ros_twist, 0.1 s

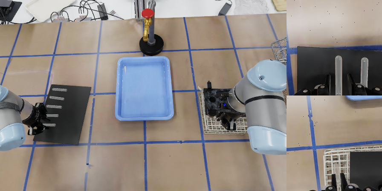R 372 -283 146, 0 0 -100, 100 -6 0, 10. L 402 433 26, 0 -1 -100, 100 -3 0, 31. Camera 176 -17 806, 41 2 -91, -2 -100 -3

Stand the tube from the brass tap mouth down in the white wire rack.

right_twist: {linear: {x: 0.001, y: 0.000, z: -0.015}, angular: {x: 0.00, y: 0.00, z: 0.00}}
right_gripper: {position: 0.000}
left_twist: {linear: {x: 0.000, y: -0.001, z: -0.004}, angular: {x: 0.00, y: 0.00, z: 0.00}}
left_gripper: {position: 0.030}
